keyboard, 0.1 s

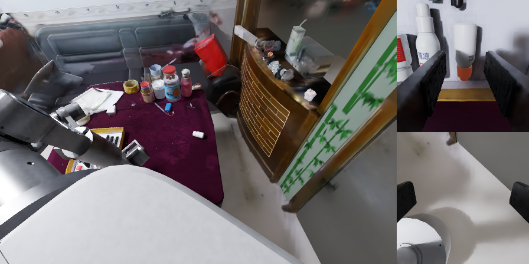R 511 818 26, 24 90 36, 81 1 -58, 94. L -528 807 492, 0 100 0, 100 0 9, 36. Base. Head 34 49. Camera 870, -1 75 66, 100 1 0

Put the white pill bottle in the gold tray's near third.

L> r6 x2
